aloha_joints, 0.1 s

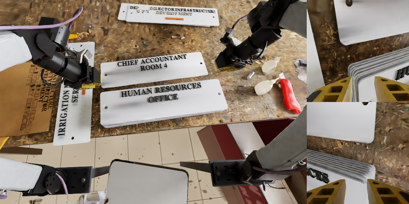R joints -5 115 92 -71 -24 -13, 367 -274 85, -4 42 -91, 11 -90 -42, 24. L joints -9 100 70 -54 24 -16, 318 194 80, 4 -42 -91, 10 -90 42, 25. Camera 54 4 554, 36 -3 -93, -4 -100 2
[-0.150, 1.742, 1.217, -0.934, 0.421, -0.282, 0.27, -0.083, 2.013, 1.597, -1.235, -0.426, -0.221, 0.26]

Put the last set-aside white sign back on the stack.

[-0.170, 1.891, 1.445, -1.038, 0.297, -0.299, 0.28, -0.014, 2.165, 1.844, -1.301, -0.306, -0.129, 0.28]
